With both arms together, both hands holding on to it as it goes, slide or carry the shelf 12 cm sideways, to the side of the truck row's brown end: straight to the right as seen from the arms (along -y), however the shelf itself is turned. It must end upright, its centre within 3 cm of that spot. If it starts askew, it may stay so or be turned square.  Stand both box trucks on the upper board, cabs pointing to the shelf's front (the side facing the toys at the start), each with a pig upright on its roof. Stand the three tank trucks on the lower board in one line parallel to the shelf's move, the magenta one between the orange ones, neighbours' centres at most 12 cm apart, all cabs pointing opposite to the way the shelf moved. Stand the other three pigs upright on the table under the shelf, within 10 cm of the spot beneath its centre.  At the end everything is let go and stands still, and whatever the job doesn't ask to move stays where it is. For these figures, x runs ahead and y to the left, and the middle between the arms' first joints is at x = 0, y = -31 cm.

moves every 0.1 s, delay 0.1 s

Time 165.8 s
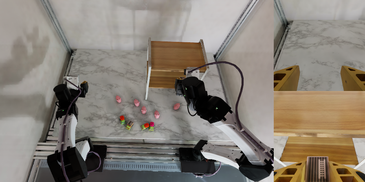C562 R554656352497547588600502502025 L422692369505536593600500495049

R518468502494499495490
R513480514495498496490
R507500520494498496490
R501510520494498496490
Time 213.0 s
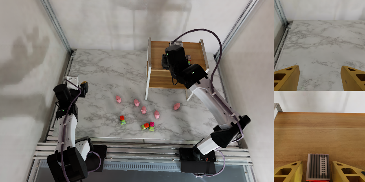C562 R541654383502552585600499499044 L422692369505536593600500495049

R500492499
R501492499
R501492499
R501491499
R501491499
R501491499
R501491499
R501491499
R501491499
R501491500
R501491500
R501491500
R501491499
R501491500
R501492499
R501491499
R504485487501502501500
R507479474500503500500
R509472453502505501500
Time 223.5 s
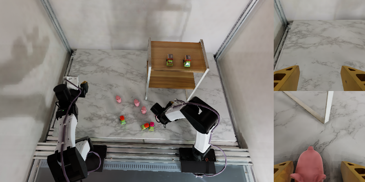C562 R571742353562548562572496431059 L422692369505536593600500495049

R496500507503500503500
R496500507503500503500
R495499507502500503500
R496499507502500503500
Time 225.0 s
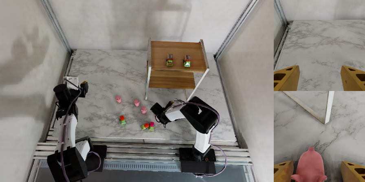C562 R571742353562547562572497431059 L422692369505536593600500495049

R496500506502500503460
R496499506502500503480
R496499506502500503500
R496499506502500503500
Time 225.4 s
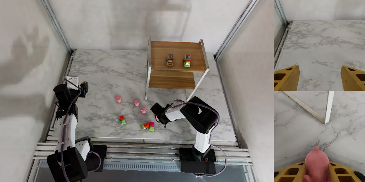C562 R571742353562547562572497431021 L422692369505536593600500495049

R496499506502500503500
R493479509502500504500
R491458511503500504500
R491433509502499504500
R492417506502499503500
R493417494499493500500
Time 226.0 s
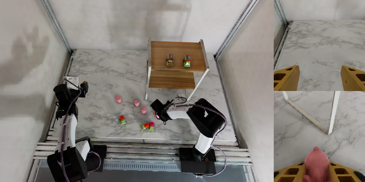C562 R569731356561547564572502430021 L422692369505536593600500495049

R494425484495488496500
R493435475492483493500
R488439472491480492500
R484437474493479493500
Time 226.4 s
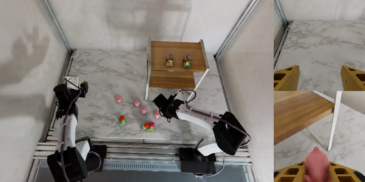C562 R567708353555547570578502437021 L422692369505536593600500495049

R482434476494479495500
R479429479495479497500
R478427481496478498500
R475427484495477498500
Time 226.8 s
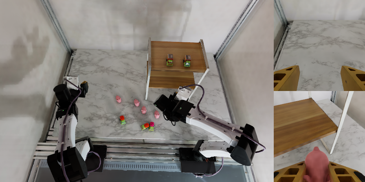C562 R560687347542546578589498454021 L422692369505536593600500495049

R474429487495476498500
R471430494495476499500
R469432498495475499500
R465431503496474500500
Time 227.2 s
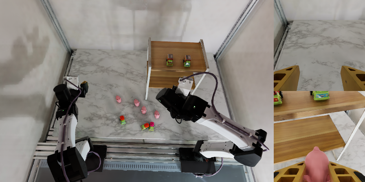C562 R552663346525546585596498473021 L422692369505536593600500495049

R459431506497473501500
R463441517499477504500
R468451525501480506500
R482470526501487506500
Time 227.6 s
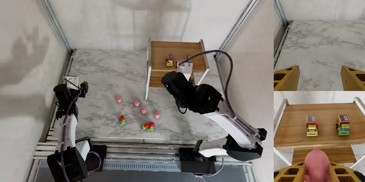C562 R543642350507547588600499492021 L422692369505536593600500495049

R485478524502491507500
R489491512502494505500
R492499505501497502500
R493498500501497503500
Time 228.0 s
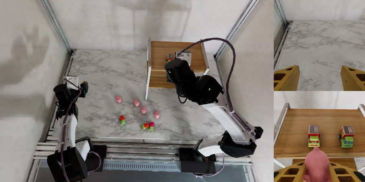C562 R542640357506549587600497495021 L422692369505536593600500495049

R493496500502497504500
R493494500502497505500
R493494500502497505500
R493492500503497505500
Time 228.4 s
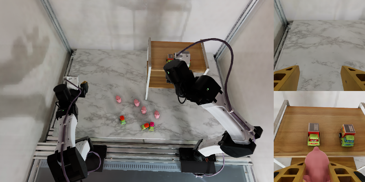C562 R542642357506550587600495495021 L422692369505536593600500495049

R493492500503497505500
R493491500503497505500
R493490500503497506500
R493489500503497506500
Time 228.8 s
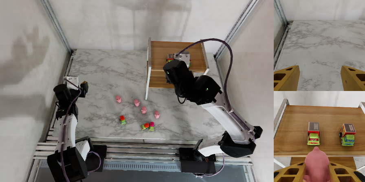C562 R542642357507550586600495495021 L422692369505536593600500495049

R493489500503497506500
R493489500503497506500
R493489500503497506500
R493489500503497506500
R493489500503497506500
R494490499503497505500
R496491499502498505500
R499493499502499503500
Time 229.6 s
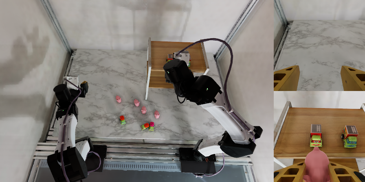C562 R541641358505549587600497496021 L422692369505536593600500495049

R500494498501499503500
R500494498501499503500
R500495498
R501494498
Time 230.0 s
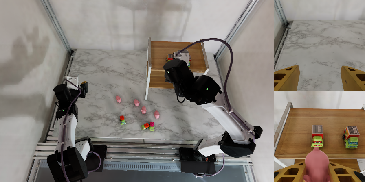C562 R541641358504549587600498497021 L422692369505536593600500495049

R501494498
R501494498
R500494497
R501494497
R501494498
R502494498
R498487508503498504500
R494479518505496507500
R494479532505496507500
R493486543504496504500
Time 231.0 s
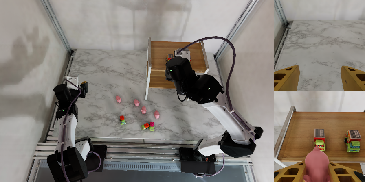C562 R541638360500547588600501499021 L422692369505536593600500495049

R491497549502496501500
R489502550501496500500
R491503547501496500500
R493501544502497502500
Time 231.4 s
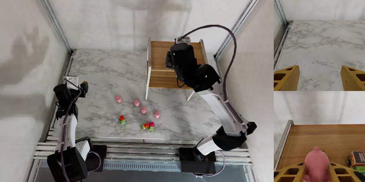C562 R541637374500545589600502499021 L422692369505536593600500495049

R497506528502499501500
R500511513501501500500
R500512504
R501513501
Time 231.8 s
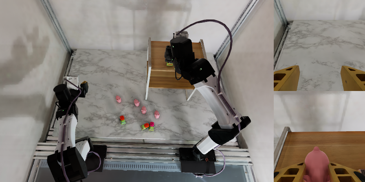C562 R541640383500545589600502499021 L422692369505536593600500495049

R502508500499500499500
R502506499499500499500
R502502499
R502502499
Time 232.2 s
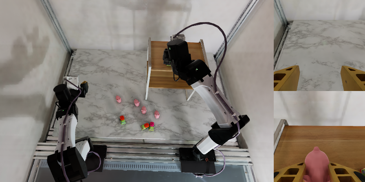C562 R541644383501547588600500499021 L422692369505536593600500495049

R502502499
R502502499
R502502499
R502502499
R502501499
R502498499
R502497499
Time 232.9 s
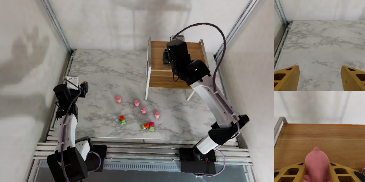C562 R541646383502549587600499499021 L422692369505536593600500495049

R502496499
R502497499
R502497500
R501497500
R501497500
R501497500
R502494500502501502500
R502490499504501503500
R502493499504501503500
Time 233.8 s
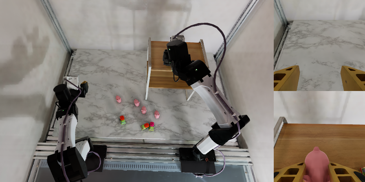C562 R541645383502548588600499499021 L422692369505536593600500495049

R502497499503501503500
R501502500502501502500
R500504501
R500505501
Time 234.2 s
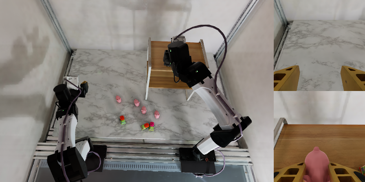C562 R541646383501547588600500499021 L422692369505536593600500495049

R501503501
R501500500
R502497500
R501500501501500501500
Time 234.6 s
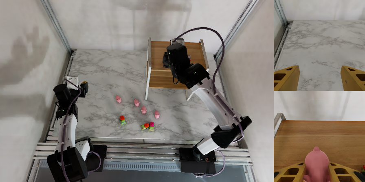C562 R541649383501547588600500499021 L422692369505536593600500495049

R500504501499500500500
R500504501
R500503501
R500503501
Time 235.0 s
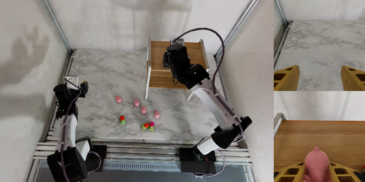C562 R541649383501547588600500499021 L422692369505536593600500495049

R500503501
R500503501
R500503501
R500503501
R500503501
R500503501
R500502501
R500502500
R499502500
R499502500
R499502500
R499502500
R499502500499500499533
R499502500499500499533
R499502500499500499518
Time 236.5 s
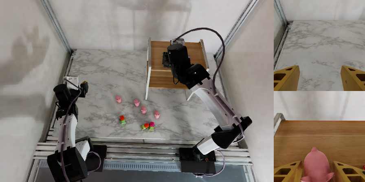C562 R541649383501547588600500499045 L422692369505536593600500495049

R499502500
R499502500
R499502500
R499502500
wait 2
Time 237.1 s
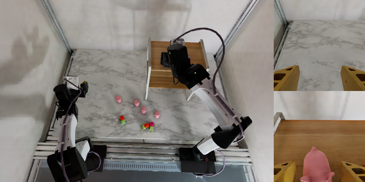C562 R542650383501548588600500499054 L422692369505536593600500495049

hold
hold
hold
R500498500
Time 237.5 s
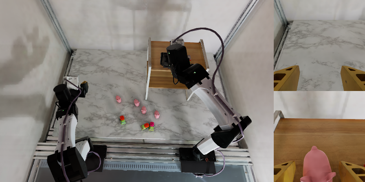C562 R541650383502548587600499499054 L422692369505536593600500495049

hold
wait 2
R503493489500502500500
R506487477499503499500
R509481458500505499500
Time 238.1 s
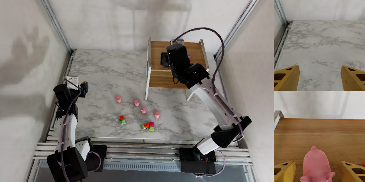C562 R542650383502549587600499499054 L422692369505536593600500495049

R509478441501505500500
R510481429501504502500
R513485425502504504500
R511513439496503503500
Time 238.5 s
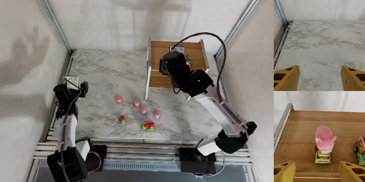C562 R538644366500549587600499500054 L422692369505536593600500495049

R507543453489501501500
R503566472483501498500
R499574481481500498500
R496573483481498500500
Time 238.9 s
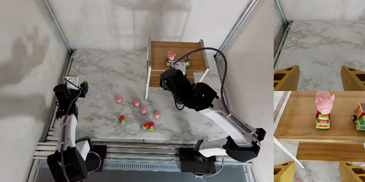C562 R538655353500557582600500501054 L422692369505536593600500495049

R495570482481497502500
R494567483482497504500
R492563485483497506500
R491563486484497506506
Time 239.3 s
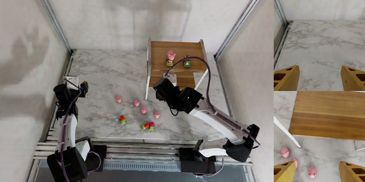C562 R537679348500573568600495505054 L422692369505536593600500495049

R492564488484498506505
R491566488483498505500
R490568489483498504500
R490572489482498503500
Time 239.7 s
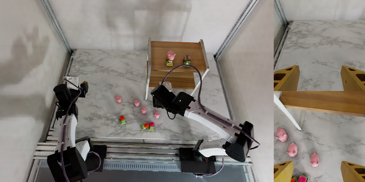C562 R535699344497584554600498509059 L422692369505536593600500495049

R492574488481498502500
R494564489483499502500
R496555490486499502500
R499541491490500501500
